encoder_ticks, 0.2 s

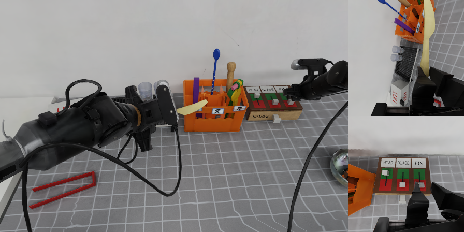R joints -8 119 -84 12 24 -17, 522 -358 100, 57 0 -82, 0 -100 0, 34. L joints -36 88 -58 28 30 21, 350 109 198, 63 -15 -76, -77 -22 -60, 21. Camera 11 35 589, 66 2 -75, 0 -100 -3
1953,3402,1097,2184,2323,1853,34,1634,3044,1388,2371,2392,2288,21

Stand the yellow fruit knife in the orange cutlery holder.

1953,3402,1097,2184,2323,1853,34,1622,3069,1348,2399,2395,2397,0
